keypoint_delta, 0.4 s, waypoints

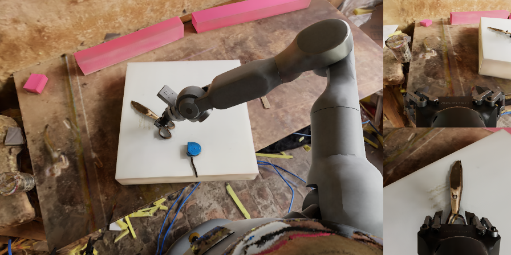R -130 838 456, -45 85 28, 54 0 84, 48. L -356 796 14, -20 58 79, 96 -3 27, 102. Camera 946, 0 89 45, 100 0 0

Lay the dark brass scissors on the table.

R496508504498500496503500503
